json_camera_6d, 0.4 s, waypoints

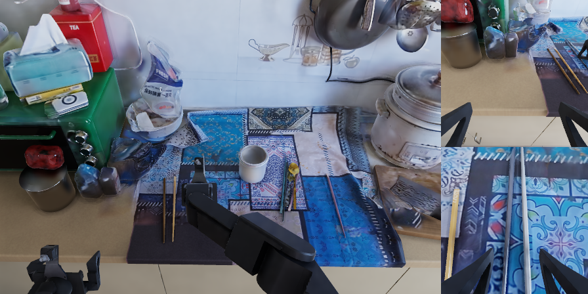R -62 149 1046, -2 14 99, 100 -2 3, 53. L -342 259 793, 2 -41 91, 100 0 -2, 100. Camera 872, 1 -70 -71
{"right": {"position": [-0.062, 0.149, 1.046], "rotation": [-0.023, -0.989, 0.144, 0.999, -0.020, 0.025], "gripper": 0.053}, "left": {"position": [-0.342, 0.259, 0.793], "rotation": [-0.010, -0.910, -0.413, 1.000, -0.003, -0.019], "gripper": 0.100}}

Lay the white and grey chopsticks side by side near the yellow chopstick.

{"right": {"position": [-0.062, 0.151, 1.053], "rotation": [-0.026, -0.991, 0.133, 0.999, -0.023, 0.024], "gripper": 0.054}, "left": {"position": [-0.342, 0.259, 0.793], "rotation": [-0.011, -0.911, -0.413, 1.000, -0.003, -0.019], "gripper": 0.099}}
